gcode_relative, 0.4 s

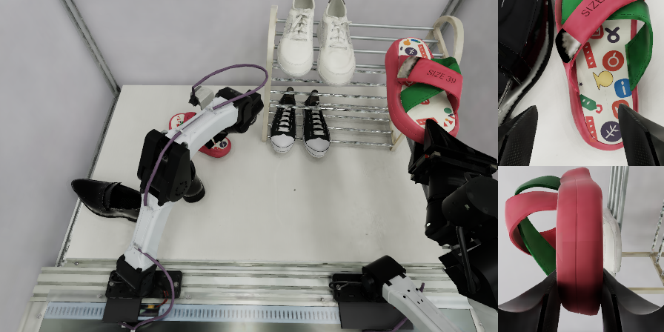R 210 -309 434, 94 -34 0, 0 0 -100, 28. L 438 161 125, 44 69 -58, 83 -55 -3, 63. Camera -119 15 861, 51 1 -86, 2 -100 -1

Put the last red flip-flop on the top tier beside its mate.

T1 G91 G1 X0.1 Y0.0 Z0.5 A0.0 B0.0 C0.0 S0.0
T2 G91 G1 X-0.4 Y0.2 Z-0.9 A0.0 B0.2 C-0.2 S63.5
